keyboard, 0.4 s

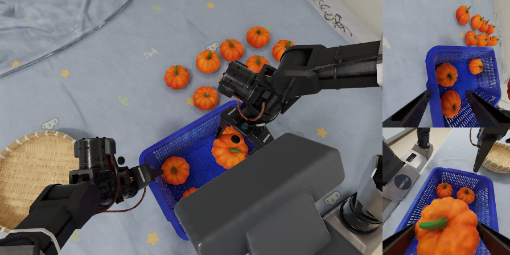R 97 562 171, -30 90 -33, -75 -1 66, 78. L -99 614 110, 47 83 30, 78 -55 30, 52. Camera 747, 0 93 37, 100 0 0

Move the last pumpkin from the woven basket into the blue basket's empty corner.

R> d34 i3 q4 l2 x41 L> a7 f21 s1 k4 q4 l2 x1
